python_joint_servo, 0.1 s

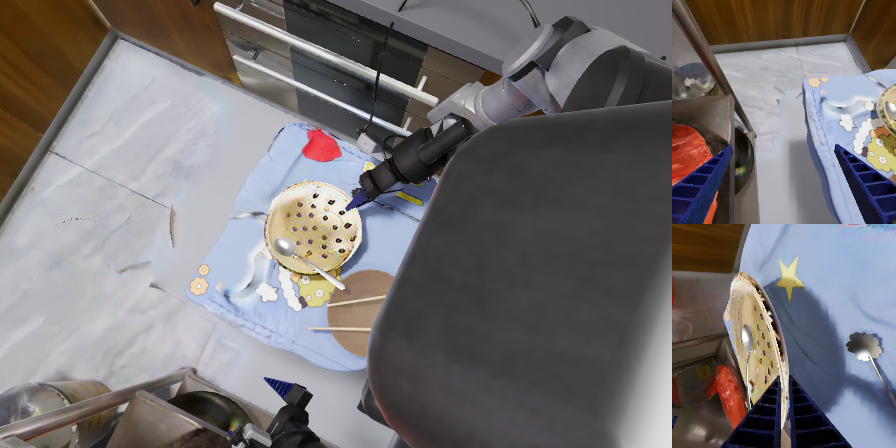R joints -15 -41 70 -49 -15 -35 17, 236 -203 67, 52 58 -63, -39 -50 -77, 9. L joints 41 15 -15 -115 10 12 94, 233 218 205, 79 -12 -60, -15 -99 1, 103. Camera 166 16 1093, 8 -17 -98, -90 -43 0
right.servo_j([-0.262, -0.724, 1.229, -0.859, -0.270, -0.609, 0.296])
right.gripper.move(0.009)
left.servo_j([0.716, 0.269, -0.259, -2.007, 0.177, 0.211, 1.646])
left.gripper.move(0.103)

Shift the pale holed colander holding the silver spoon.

right.servo_j([-0.222, -0.715, 1.167, -0.893, -0.316, -0.572, 0.259])
right.gripper.move(0.000)
